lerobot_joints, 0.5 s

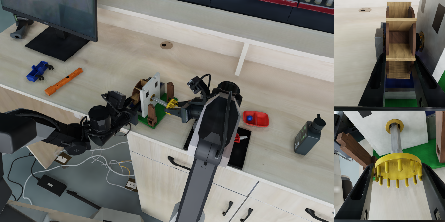R joints -9 121 -81 35 69 -50, 388 -251 67, 24 92 -32, 86 -36 -37, 54. L joints -59 141 -85 -50 38 -2, 397 -125 62, 93 -36 -2, -36 -93 0, 29. Camera -140 -330 704, 62 11 -78, 20 -98 2
{"right_j1.pos": -9.0, "right_j2.pos": 121.5, "right_j3.pos": -80.8, "right_j4.pos": 35.5, "right_j5.pos": 69.3, "right_j6.pos": -50.2, "right_grip.pos": 51, "left_j1.pos": -59.0, "left_j2.pos": 141.1, "left_j3.pos": -85.1, "left_j4.pos": -50.4, "left_j5.pos": 37.9, "left_j6.pos": -2.2, "left_grip.pos": 27}

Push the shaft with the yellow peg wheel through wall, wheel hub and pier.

{"right_j1.pos": -6.6, "right_j2.pos": 120.6, "right_j3.pos": -78.6, "right_j4.pos": 28.5, "right_j5.pos": 68.5, "right_j6.pos": -44.5, "right_grip.pos": 40, "left_j1.pos": -58.9, "left_j2.pos": 140.8, "left_j3.pos": -85.2, "left_j4.pos": -49.8, "left_j5.pos": 37.7, "left_j6.pos": -2.1, "left_grip.pos": 16}
